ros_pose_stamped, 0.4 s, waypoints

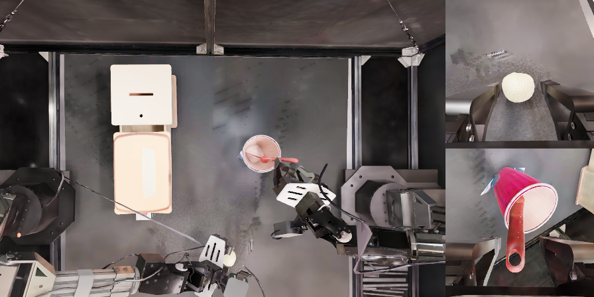R 114 -176 159, 56 29 -78, 22 85 47, 45. L -150 -49 39, -14 -50 -85, -96 29 -1, 52. Camera 148 0 826, 0 -4 -100, 0 -100 4
right_pose: {position: {x: 0.1136, y: -0.1761, z: 0.1588}, orientation: {x: 0.178, y: 0.926, z: 0.205, w: 0.263}}
right_gripper: {position: 0.0449}
left_pose: {position: {x: -0.1495, y: -0.0487, z: 0.0386}, orientation: {x: 0.573, y: -0.773, z: 0.168, w: 0.214}}
left_gripper: {position: 0.0522}

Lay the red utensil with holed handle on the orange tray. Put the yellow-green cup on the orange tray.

right_pose: {position: {x: 0.1169, y: -0.1820, z: 0.1532}, orientation: {x: 0.183, y: 0.925, z: 0.200, w: 0.266}}
right_gripper: {position: 0.0000}
left_pose: {position: {x: -0.1498, y: -0.0506, z: 0.0372}, orientation: {x: 0.574, y: -0.772, z: 0.166, w: 0.217}}
left_gripper: {position: 0.0000}
